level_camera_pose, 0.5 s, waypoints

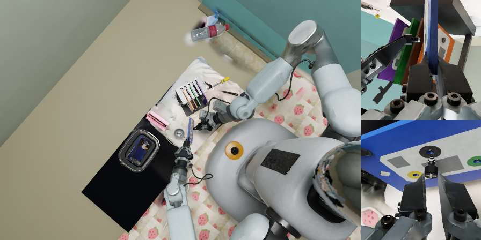R 78 1164 77, -61 75 -25, 18 44 88, 10. L 37 1148 25, 21 50 84, -96 26 9, 5. Camera 1286, 0 99 10, 100 0 0
R520791269439575475518544588010 L509787256521550584404526509005

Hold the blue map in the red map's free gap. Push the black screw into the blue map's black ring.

R517792270439575475518544588000 L509787256521550584404526509000
